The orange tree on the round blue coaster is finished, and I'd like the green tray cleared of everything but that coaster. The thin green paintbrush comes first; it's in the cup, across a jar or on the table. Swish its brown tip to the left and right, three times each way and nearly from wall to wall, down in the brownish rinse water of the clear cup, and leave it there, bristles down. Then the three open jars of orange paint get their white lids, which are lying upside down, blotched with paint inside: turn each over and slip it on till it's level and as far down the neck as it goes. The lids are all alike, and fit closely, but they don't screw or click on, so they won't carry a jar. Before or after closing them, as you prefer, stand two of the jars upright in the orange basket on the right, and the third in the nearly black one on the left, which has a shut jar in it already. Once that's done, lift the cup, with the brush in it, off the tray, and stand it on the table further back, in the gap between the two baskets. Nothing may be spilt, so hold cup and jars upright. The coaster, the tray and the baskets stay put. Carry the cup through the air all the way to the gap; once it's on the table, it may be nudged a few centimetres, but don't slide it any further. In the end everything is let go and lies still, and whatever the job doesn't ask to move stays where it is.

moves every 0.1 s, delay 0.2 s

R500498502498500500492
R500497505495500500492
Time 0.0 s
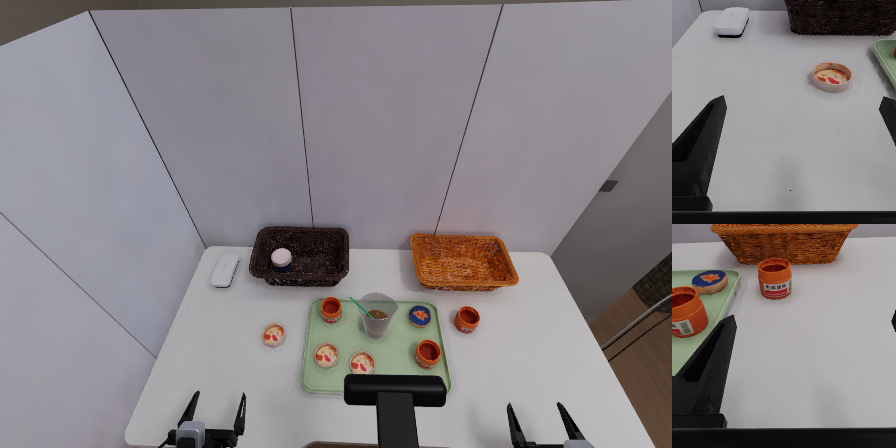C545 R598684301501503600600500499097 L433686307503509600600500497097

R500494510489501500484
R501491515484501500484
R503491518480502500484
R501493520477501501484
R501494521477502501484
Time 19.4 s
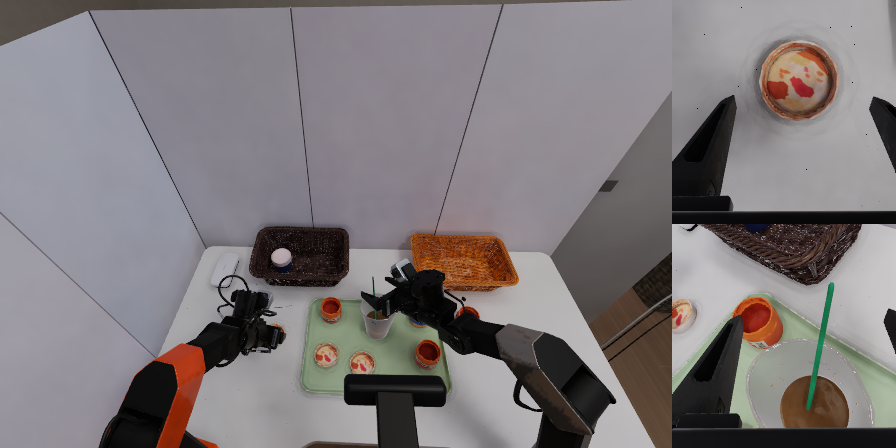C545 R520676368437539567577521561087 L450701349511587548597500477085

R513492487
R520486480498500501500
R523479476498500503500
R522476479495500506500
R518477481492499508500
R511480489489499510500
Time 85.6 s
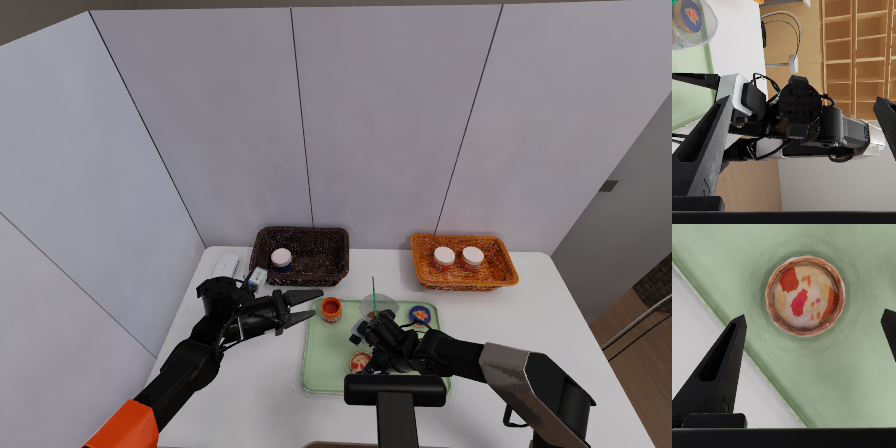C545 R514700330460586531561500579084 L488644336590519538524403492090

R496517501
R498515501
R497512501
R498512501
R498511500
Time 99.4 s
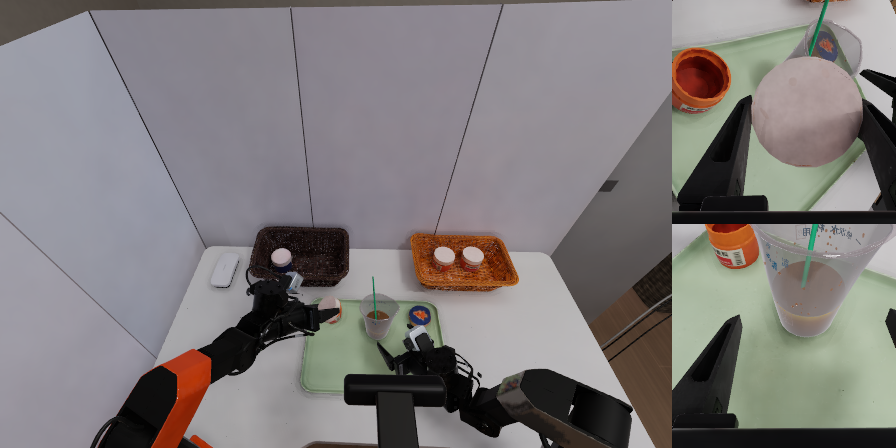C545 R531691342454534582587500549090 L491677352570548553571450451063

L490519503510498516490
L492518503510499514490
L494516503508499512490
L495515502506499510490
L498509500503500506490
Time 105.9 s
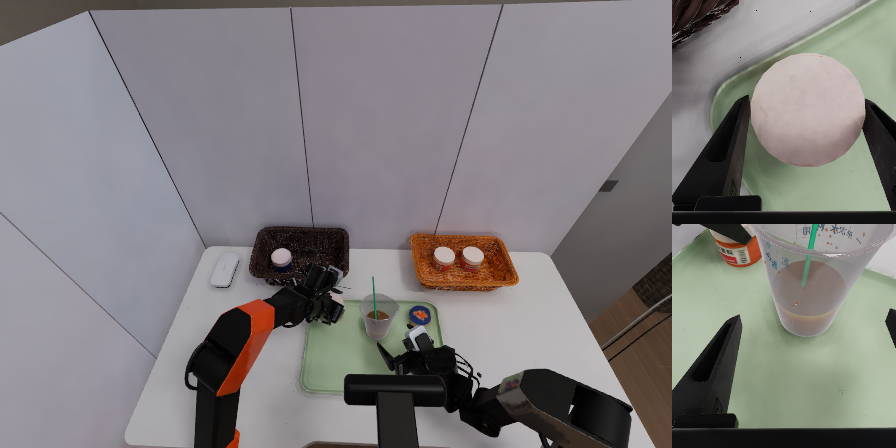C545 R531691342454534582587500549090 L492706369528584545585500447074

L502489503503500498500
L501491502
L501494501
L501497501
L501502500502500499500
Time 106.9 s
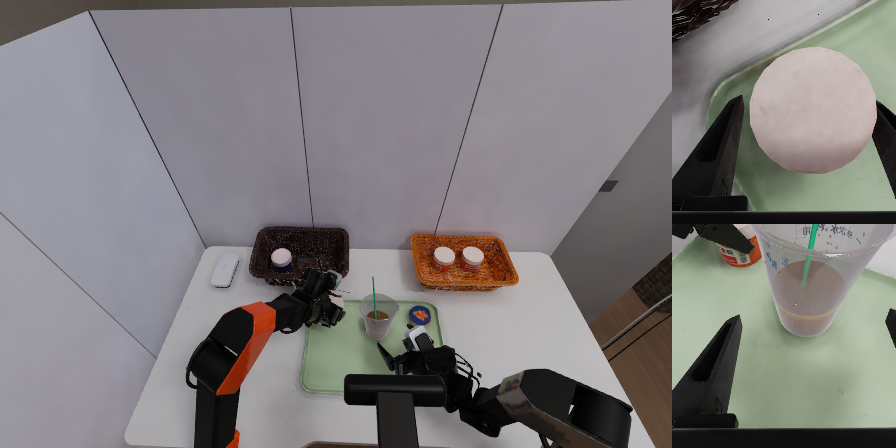C545 R531691342454534582587500549090 L493707370531580551585500447075

L500509497502501499500
L500509497502501499500
L500510497502500499500
L500507498
L500505498
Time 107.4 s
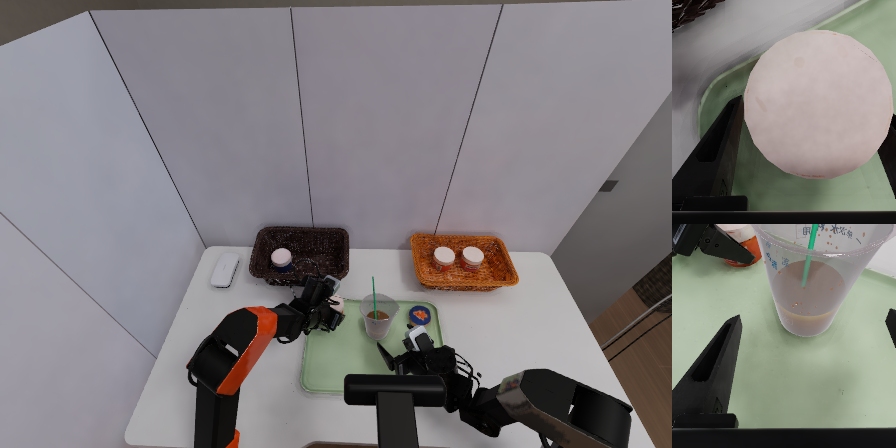C545 R531691342454534582587500549090 L492710370534577555585500447075

L501503499
L501503498
L501503498
L500502499
hold
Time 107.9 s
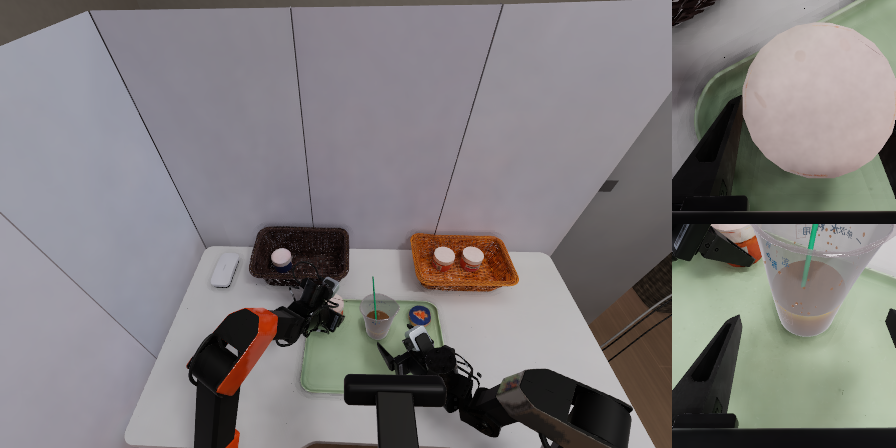C545 R531691342454534582587500549090 L492711370534577555585500447075

hold
R500500500500499500507 L500501500500500500492
R500500500500500500507 L500501500500500500492
L500501500500500500484
L500501500500500500484
L500500500500500500484
L500500500500500500484
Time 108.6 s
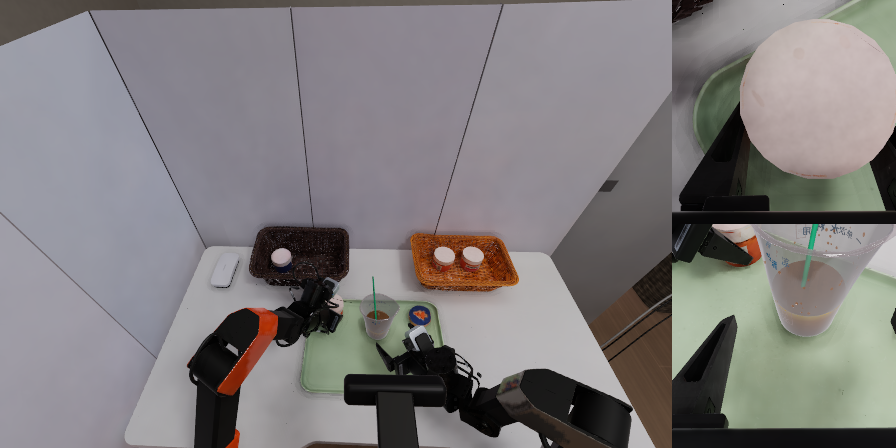C545 R531691342454534582587500549096 L492711370534577555585500447060

L500500500500500500492
L500500500500500500492
L500500500500500500492
hold
hold
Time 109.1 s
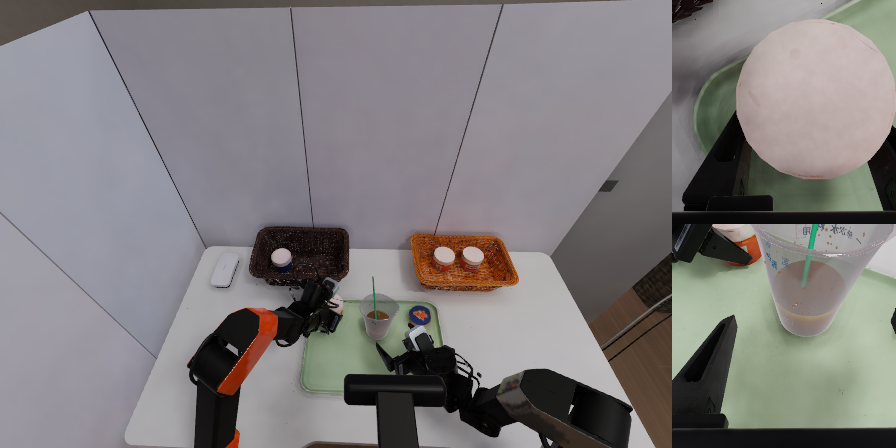C545 R531691342454534582587500549096 L492711370534577555585500447060

hold
L500495500
L500491500
L497480499
L495470500
L492459503502498498490
L487454505503496498490
L487459504503497498490
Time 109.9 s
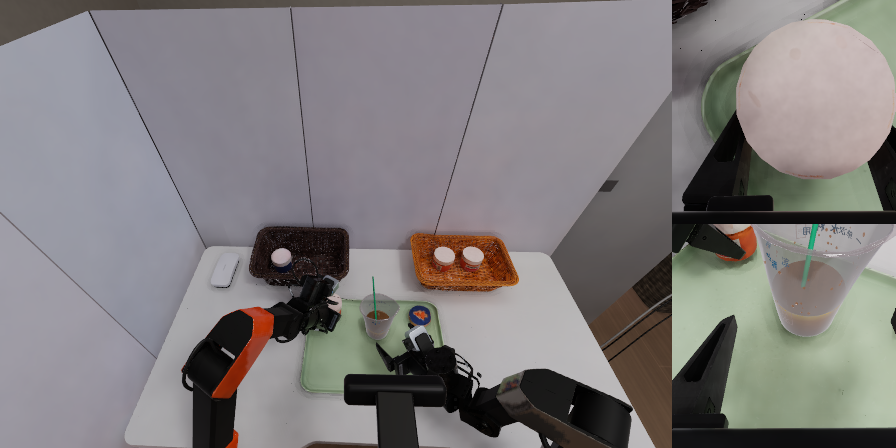C545 R531691342454534582587500549096 L490705368532579552585500447060

L485461508503496498490
L482461511502495499490
L481462512502495498490
L482466519503494498490
L482471525502494499490
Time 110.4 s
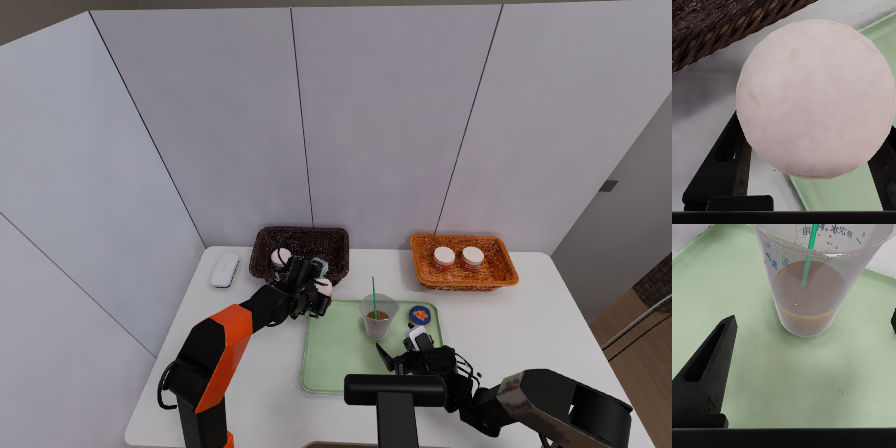C545 R531691342454534582587500549096 L483690372529578555588500453060

L485477526502494499490
L488489530501495500490
L490495535500495500490
L491499536499495500490
L494506537499495500490
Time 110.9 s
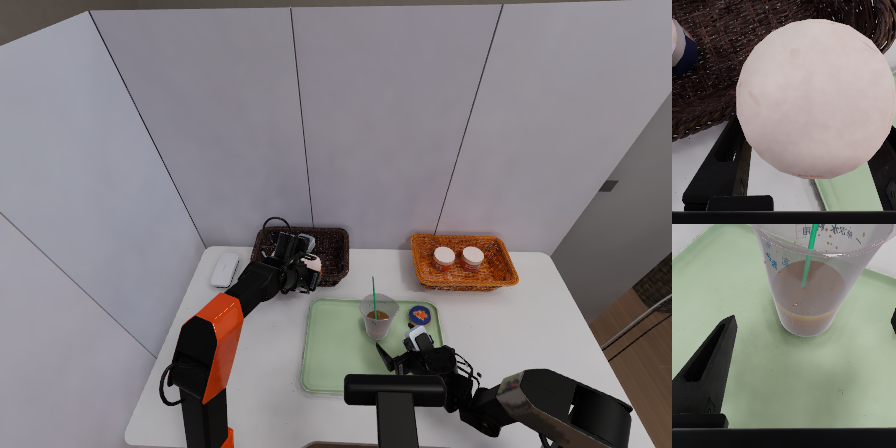C545 R531691342454534582587500549096 L477679384525576560592500461060

L497511538499496500490
L498512531499497500490
L499519529499497500490
L500524530499497500490
L500518521
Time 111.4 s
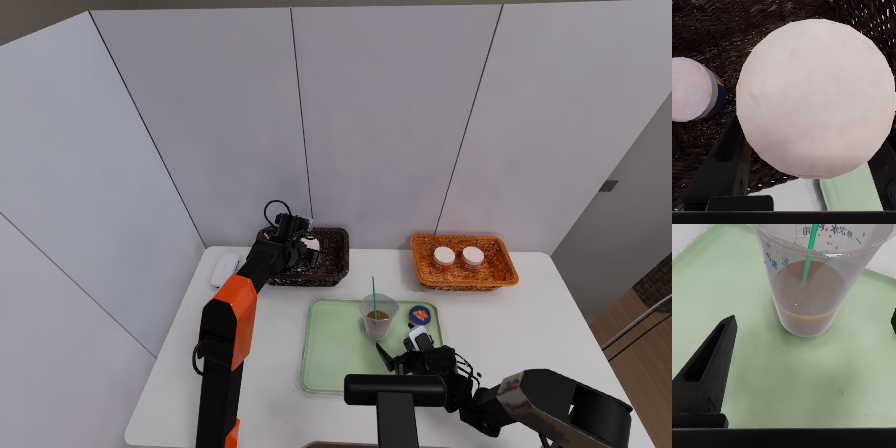C545 R531691342454534582587500549096 L476682400522576561594500467060

R498502503 L501524517
R497503506 L502528518
R498504506 L502518515
R495507513 L501524514
R492509519 L503524516
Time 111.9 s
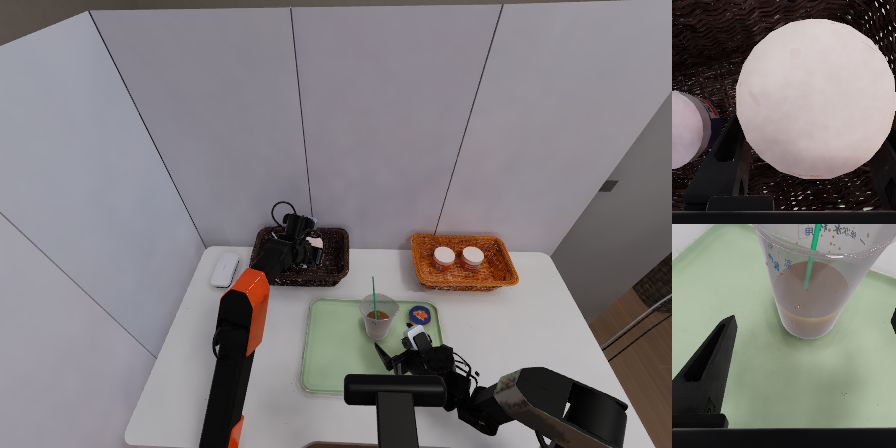C545 R530692343454534582587500549096 L478693408520577560595500468060

R494509516 L502518513
R495510514 L501519510
R494508514 L501517510
R495507513 L500512509
R495508511 L500511506
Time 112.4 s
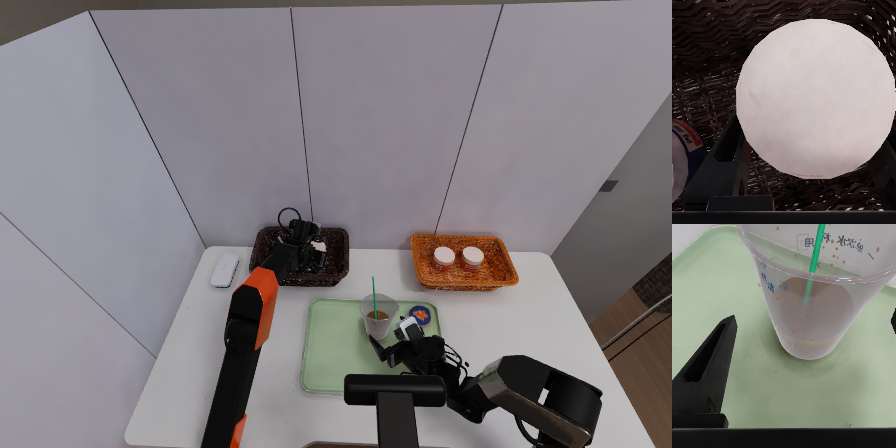C545 R527695351453534582587501549096 L479702413520577560595500468060

R495506510 L499510505
R496506510 L499507504
R498505506 L499503502
R499504505 L499502502
R498503506 L499502503
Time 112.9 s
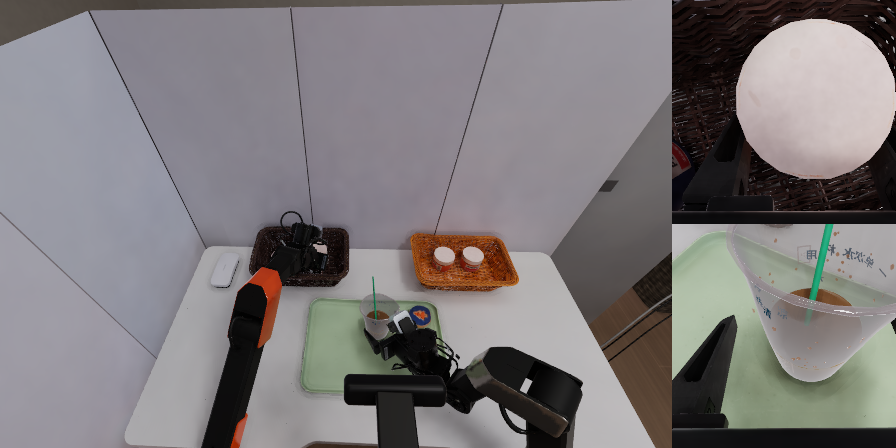C545 R524697355454534582587501549096 L480707415520577560595500468060

R497503508 L499503503
R498505508 L499504502
R499504506 L499503502
R500503503 L499500502
R500502502
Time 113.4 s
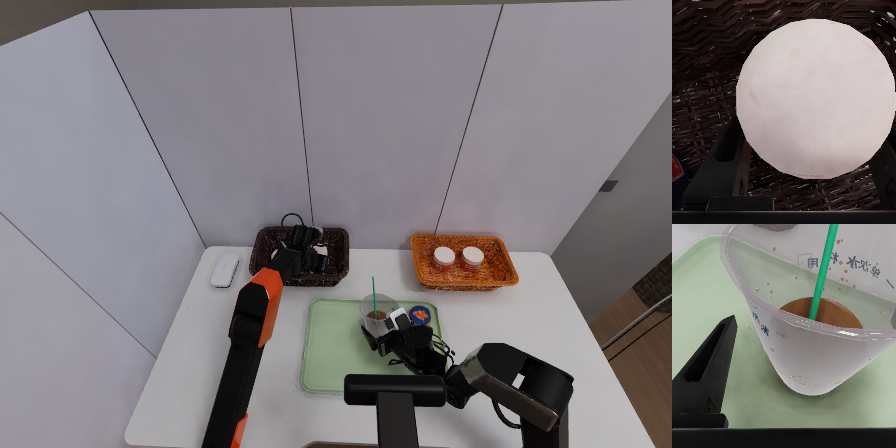C545 R523698357454534582587501549096 L480709416520577561595500468060

hold
hold
hold
hold
L499500500500500500514
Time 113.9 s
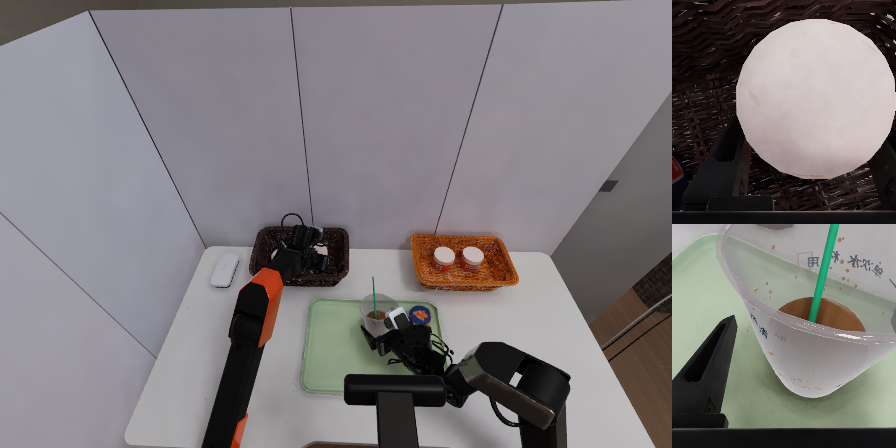C545 R523698357454534582587501549096 L480709416520577561595500468060

L499500500500500500514
L499500500500500500510
hold
hold
hold
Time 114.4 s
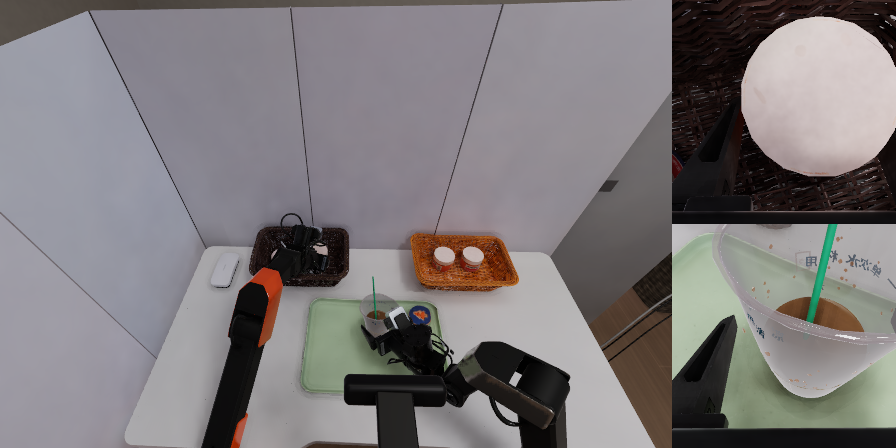C545 R523698358454534582587500549096 L480709416520577561595500468073

hold
L500498500
L500497499
L499492497
L499488495
L497478490
L496470487
L495460483
L494453481
L493446477
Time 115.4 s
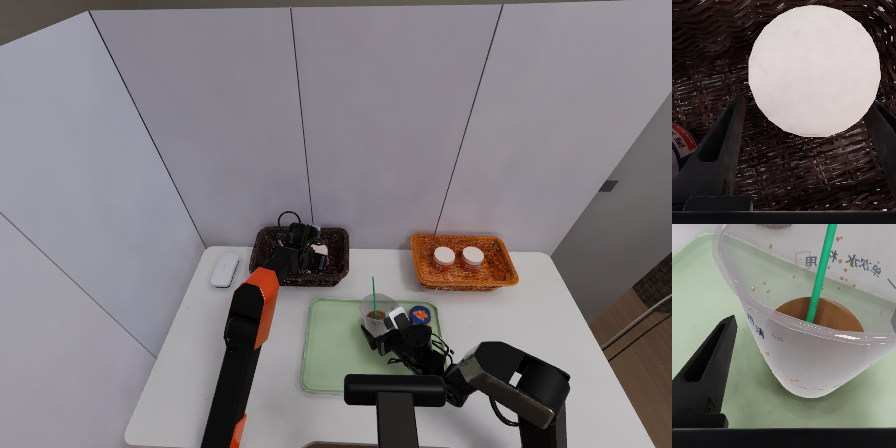C545 R523698358454534582587500549096 L478702411520578560595500468073

L492441475
L495456485
L498475495503500499500
L499493498
hold
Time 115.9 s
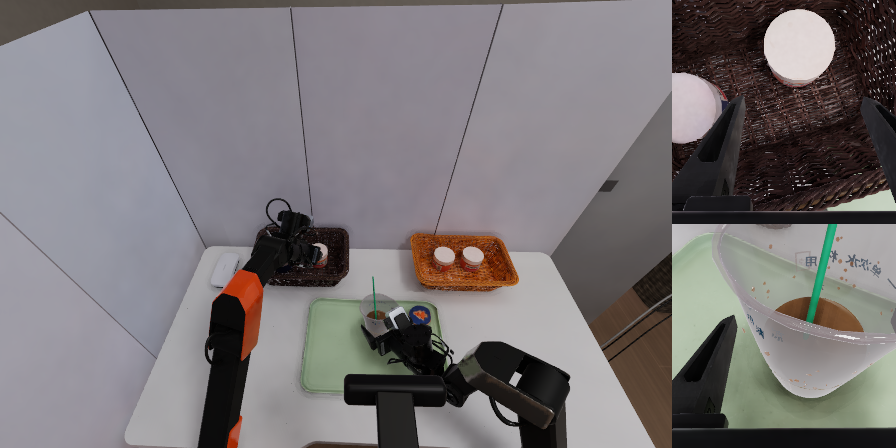C545 R523698358454534582587500549096 L476682403521576561595500468073

hold
hold
R500500500500499500492 L498500496
R500499500501499500492 L496499493
R501500500500500500484 L491494482503499500500
R500501499500500500484 L487489473505499499500
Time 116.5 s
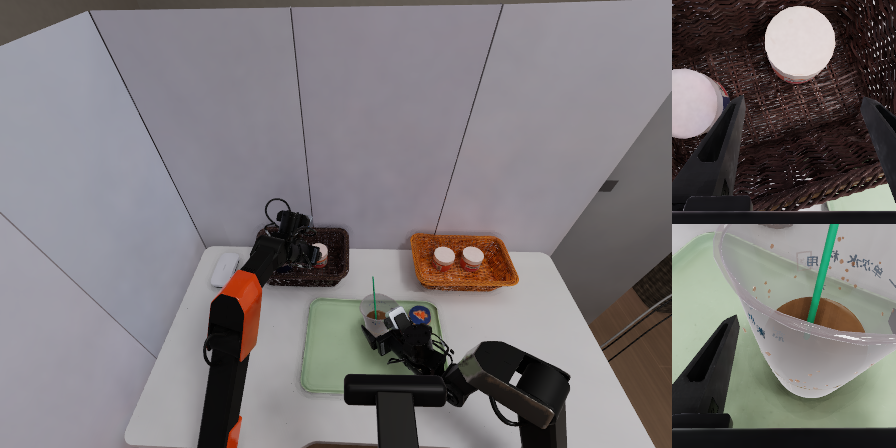C545 R523698358453534582587500550089 L475684402520578559595499468073

R500500499500500500484 L483484464505499499500
R500500499500500500484 L482479464507498499500
R500500499500500500492 L485480469506498499500
R500499499500500500492 L484482469506498499500
R500498500500500500492 L483484468506498499500
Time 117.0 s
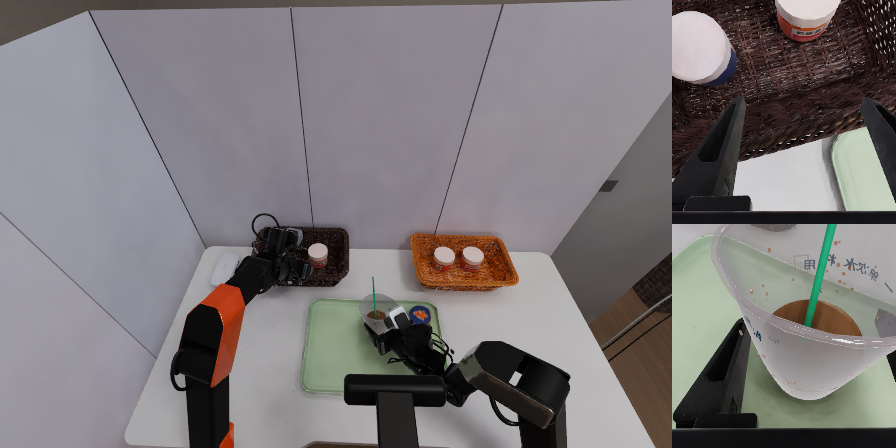C545 R523698358453533582587500549076 L468683388520575563595500470073

R500496500 L482484464506498499500
R500497500 L488485477505499499500
R500495499 L488485477505499499500
R500492500 L485488473505499499500
R500489500 L482489465505498499500
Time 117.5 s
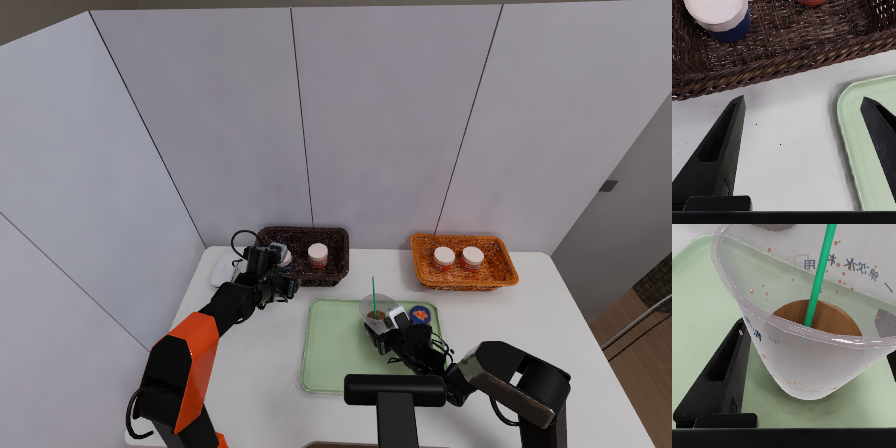C545 R523698358454534582587500549076 L461679375520570568596500472073

R500489501 L488487476505499499500
R500486504 L489486476505499499500
R499482507502502502490 L486488471505499499500
R499478509502503503490 L483489465506499499500
R500482507502502503490 L488487476506499499500
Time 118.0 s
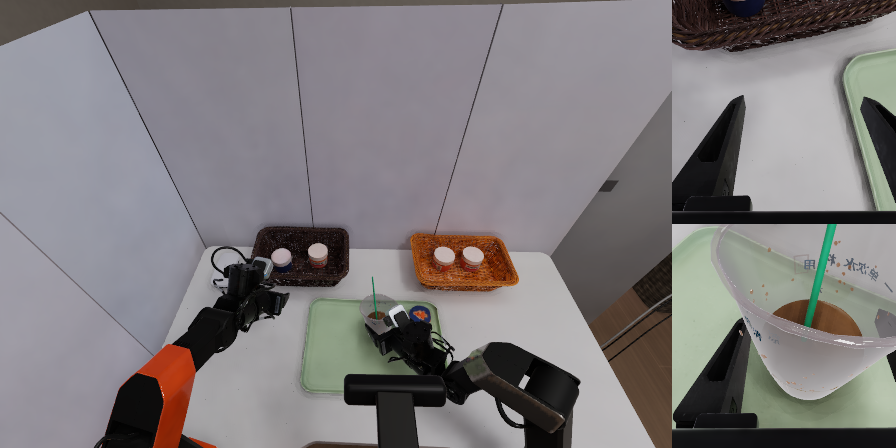C545 R524696358455537581587499549076 L454677362519568571597500474073

R501484511502504502490 L488487476505499499500
R502485516502505502490 L486489471505499499500
R501483519502506502490 L483490464505498499500
R501488514502504502490 L488490474505498499500
R500492516502505501490 L488489475505498499500
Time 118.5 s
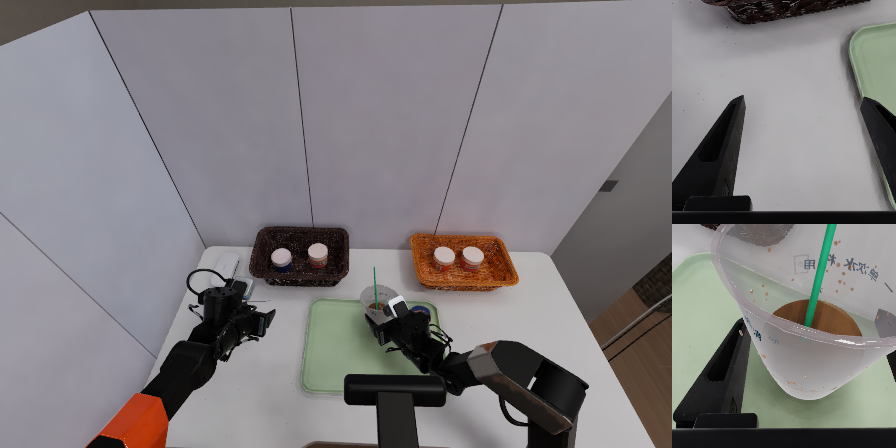C545 R524691363460536584590499543076 L447674349519563575597500476073

R502495523501508501490 L486491470505499499500
R502495528501509502490 L483490464505498499500
R501496520501506501490 L487490475505498500500
R502498524501507501490 L493492489504498500500
R503498533501511501490 L498497497
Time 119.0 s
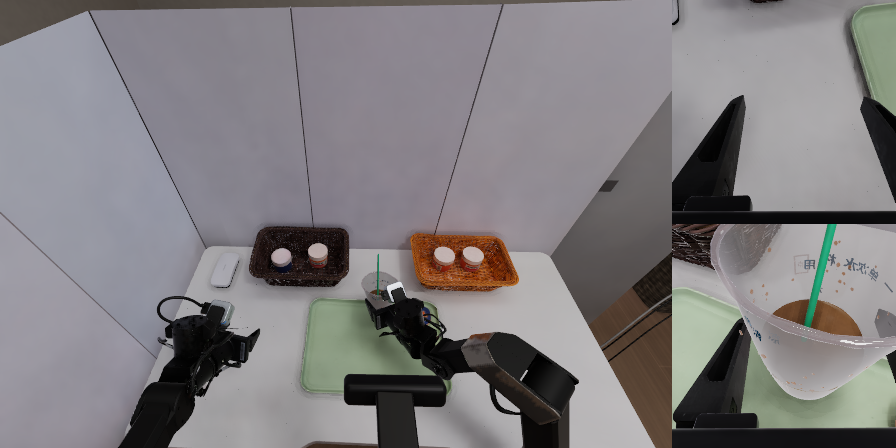C545 R525690372469536588594499534076 L441671336518559579597500478073

R503498529501509501490
R501500529501508501490
R503500534501511501490
R503498529501509501490
R502500529501509500490
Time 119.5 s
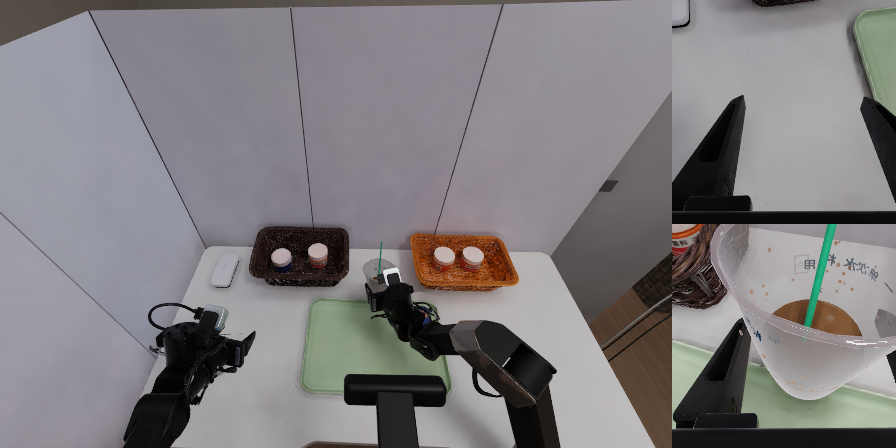C545 R528690386483535592598499518076 L441670336518558580598500478073

R503500534501511500490
R502499528501509501490
R502504526501508501490
R502506526501508501490
R502503521501507501490
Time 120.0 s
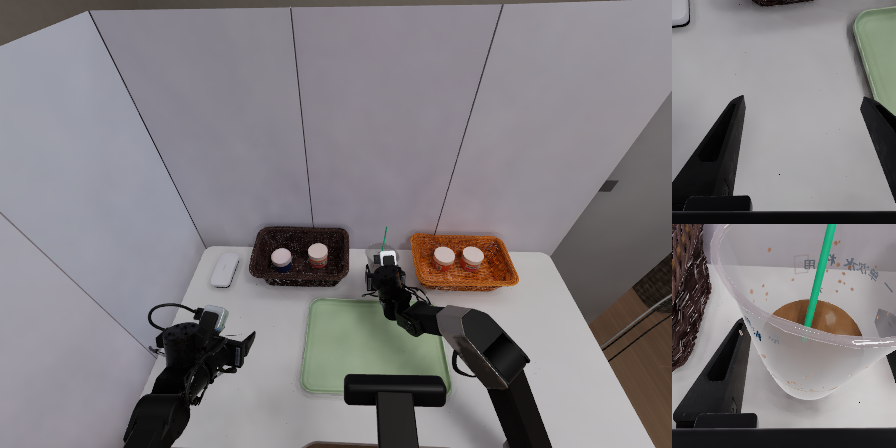C545 R529691398497535594600499503076 L441670336518558580598500478073

R502507517500505500490
R500507515501504501490
R502505513501504501490
R502507508
R501506505
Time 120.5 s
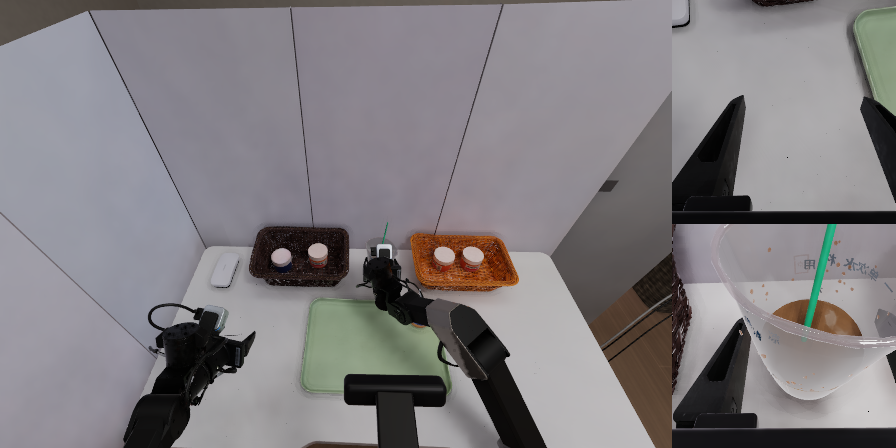C545 R530695406505536593600499495076 L441670336518558580598500478073

R500504503
R501502503
R501502502
R501502502
R501504502
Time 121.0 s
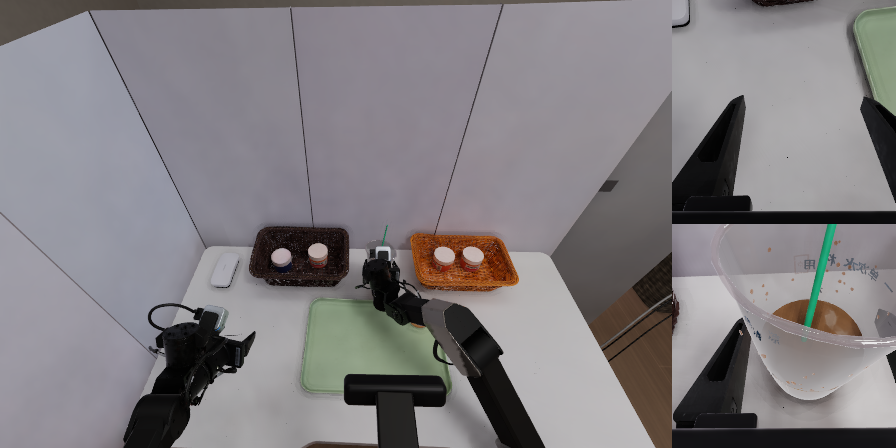C545 R530699407506535593600499494076 L441670336518558580598500478073

R501502502
R502500501
R502498501
R501498501
R501499501
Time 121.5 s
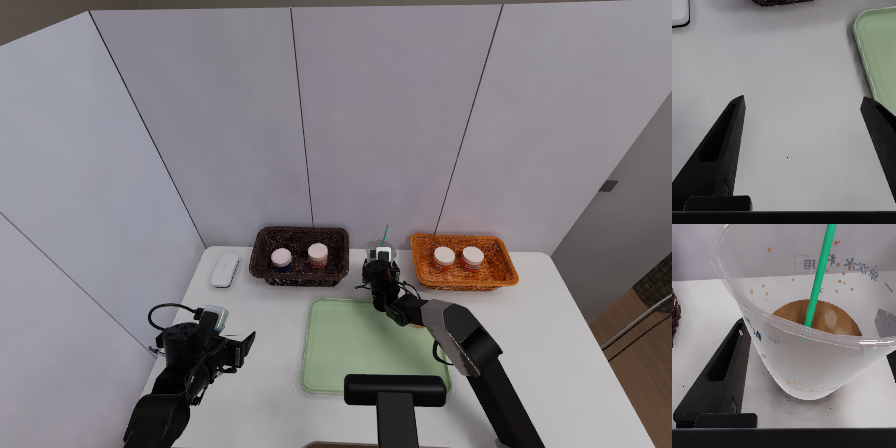C545 R530699408506534594600500494076 L441670336518558580598500478073

R501499501
R502499501
R501499501
R501499501
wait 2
R500500500500501500522
R500500500500501500522
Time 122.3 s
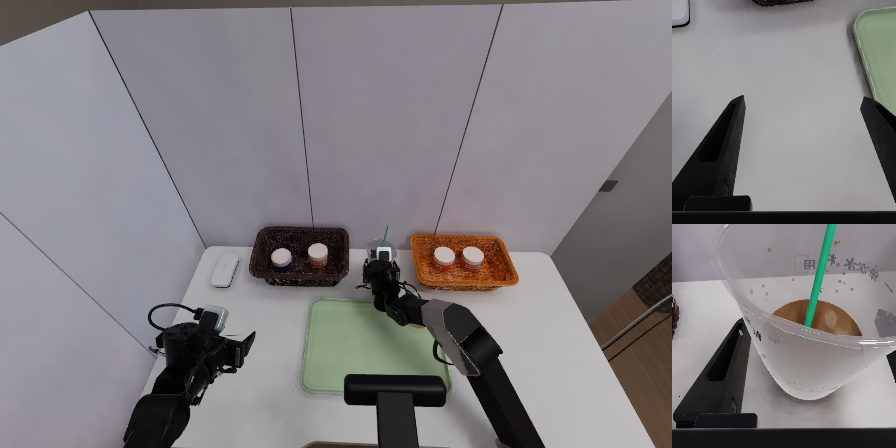C545 R530699408506534594600500494076 L441670336518558580598500478073

R499499500500500500514
hold
hold
hold
hold
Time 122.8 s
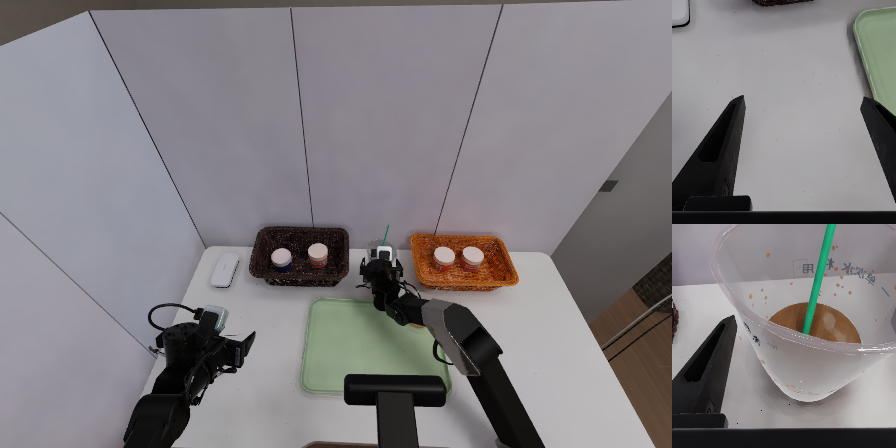C545 R531699408507534594600500493096 L441670336518558580598500478073

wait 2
R500500498
R500500496
R499498491
R498496485
R497492478
R497487474
R497482469
R497478466
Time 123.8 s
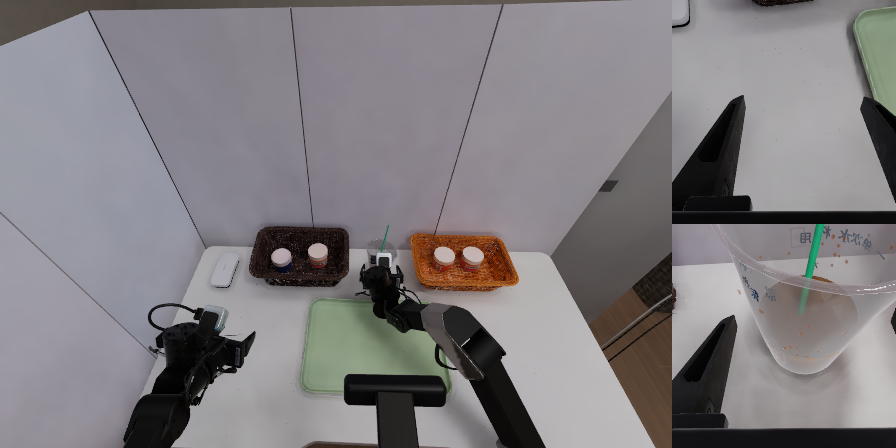C545 R530700400508535593600499492096 L441670336518558580598500478073

R498481478
R498476476
R500472468
R497464458
R496457455
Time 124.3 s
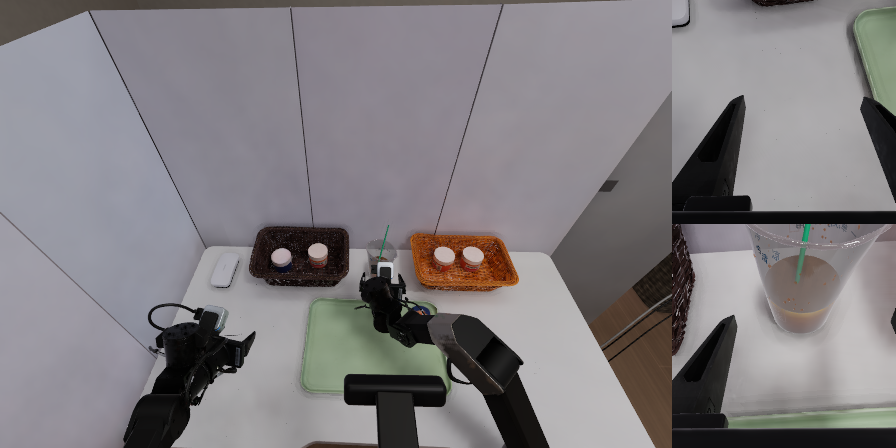C545 R529693387508535593600499492096 L441670336518558580598500478073

R498468472
R499482489
R503493499
R502500500
hold
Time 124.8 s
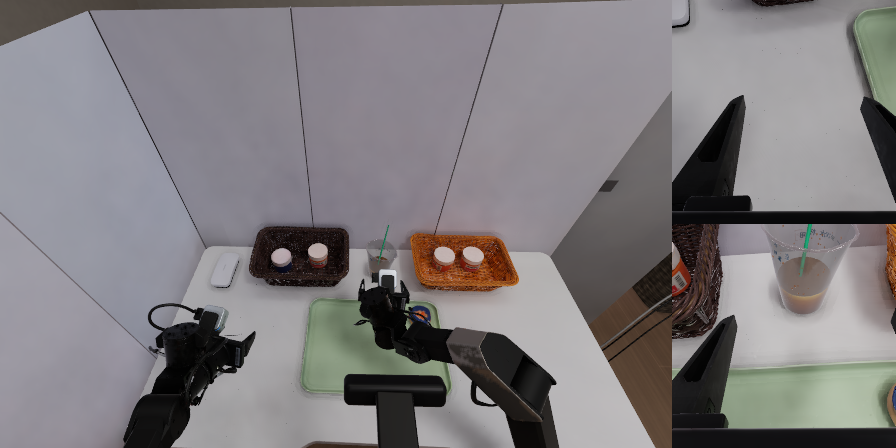C545 R527681375506534594600501493096 L441670336518558580598500478073

hold
hold
hold
hold
hold
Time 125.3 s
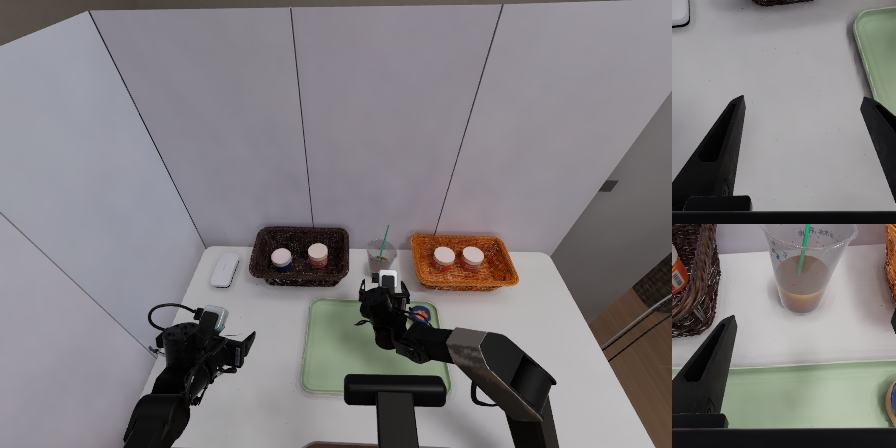C545 R528682375506534594600500493096 L441670336518558580598500478073

hold
hold
hold
hold
hold
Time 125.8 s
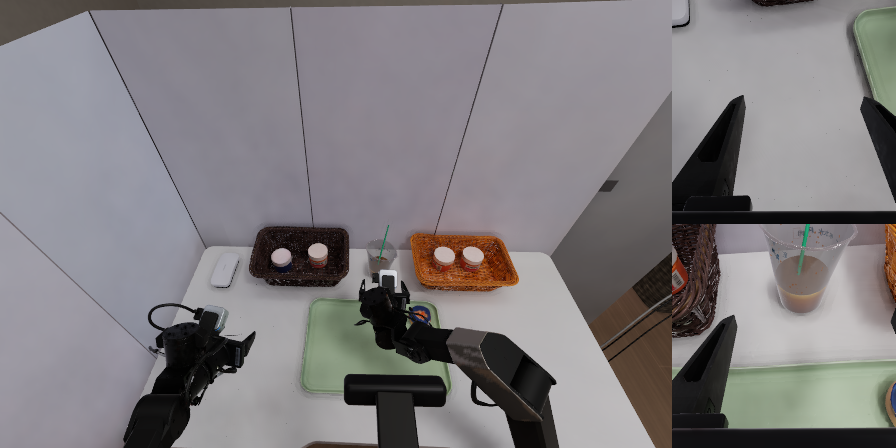C545 R528682375507534594600500493096 L441670336518558580598500478073

hold
hold
hold
hold
hold
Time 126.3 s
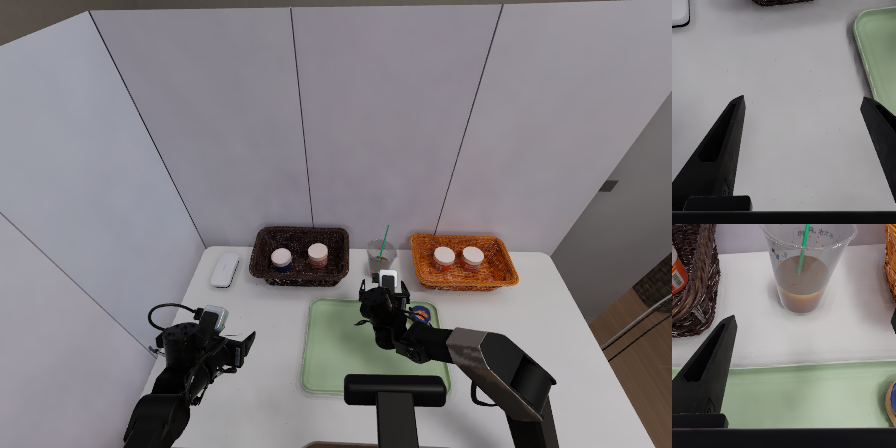C545 R528682375507534594600500493096 L441670336518558580598500478073

done
